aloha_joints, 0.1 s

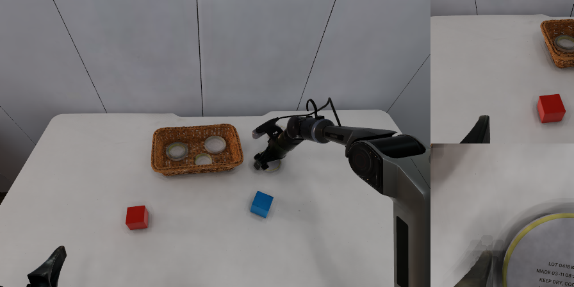R joints 11 133 -91 10 34 -34, 490 -192 18, 26 19 -95, 58 -82 0, 100. L joints 3 0 -28 -4 61 4, 117 301 304, 87 -2 -50, -2 -100 0, 100. Camera 5 16 688, 64 -3 -77, -5 -100 0
[0.055, -0.001, -0.496, -0.077, 1.066, 0.073, 1.00, 0.186, 2.325, -1.584, 0.175, 0.586, -0.596, 1.00]

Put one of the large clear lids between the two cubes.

[0.055, -0.001, -0.496, -0.077, 1.066, 0.073, 1.00, 0.183, 2.327, -1.570, 0.175, 0.584, -0.596, 1.00]
